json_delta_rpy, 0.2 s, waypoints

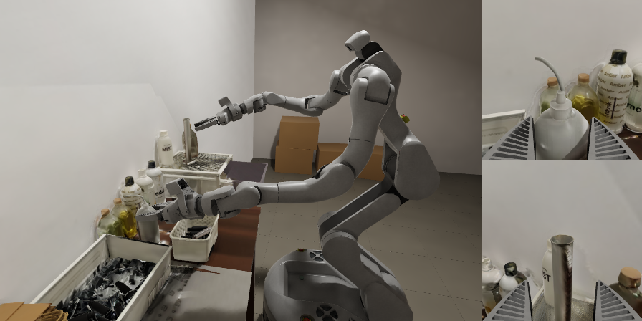R 711 -230 345, 89 30 -34, 31 -95 0, 78. L 736 357 177, 90 -26 -34, -28 -96 -1, 67. Camera 283 1220 708, 13 -93 -34, -99 -14 0

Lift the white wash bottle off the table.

{"right": {"position": {"x": 0.0, "y": 0.0, "z": -0.2}, "grip": 0.67}, "left": {"position": {"x": -0.8, "y": 1.4, "z": 6.5}, "rotation": {"roll": -0.4, "pitch": 0.0, "yaw": 0.3}, "grip": 0.49}}
